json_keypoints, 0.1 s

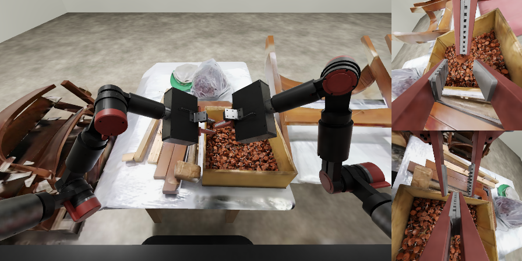R 472 -72 210, 32 64 -70, 91 0 42, 0. L 479 -44 197, 28 -76 -59, -91 -1 -42, 32. Base. Head 0 47. Camera 104 -1 580, 68 1 -73, 0 -100 -1
{"right": {"points": [432.8, -148.4, 293.9, 462.4, -72.1, 205.5, 480.6, -72.0, 213.9]}, "left": {"points": [446.0, 47.1, 267.7, 455.4, -44.1, 186.0, 502.9, -43.9, 208.0]}, "base": [0.0, 0.0, 0.000], "head": [0.000, 0.818]}

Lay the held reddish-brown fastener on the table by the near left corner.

{"right": {"points": [433.1, -148.4, 293.7, 462.5, -72.0, 205.4, 480.7, -72.0, 213.7]}, "left": {"points": [446.9, 45.6, 265.9, 456.9, -45.7, 184.6, 503.2, -45.5, 206.0]}}
